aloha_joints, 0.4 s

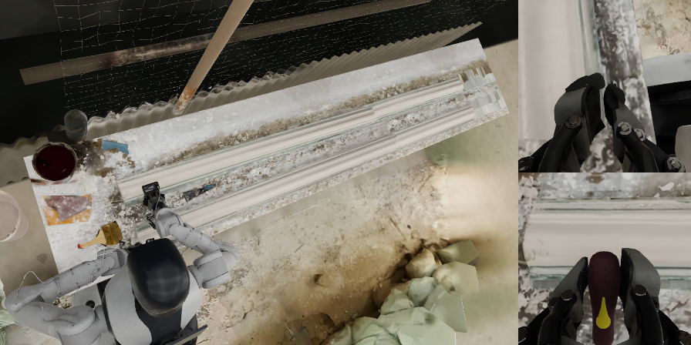R joints -87 -56 62 -132 -80 42 67, 394 -184 84, 74 0 -67, 0 -100 0, 29. L joints 50 -57 -5 -121 57 -12 -38, 144 -103 40, -9 -76 -64, -99 11 0, 0. Camera 210 155 1956, 5 -43 -90, -36 -85 39
[0.874, -0.990, -0.088, -2.105, 1.003, -0.213, -0.665, 0.00, -1.515, -0.977, 1.073, -2.305, -1.396, 0.736, 1.164, 0.24]

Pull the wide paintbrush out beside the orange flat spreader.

[0.890, -0.986, -0.091, -2.084, 1.020, -0.226, -0.655, 0.00, -1.515, -0.977, 1.073, -2.305, -1.396, 0.736, 1.164, 0.00]
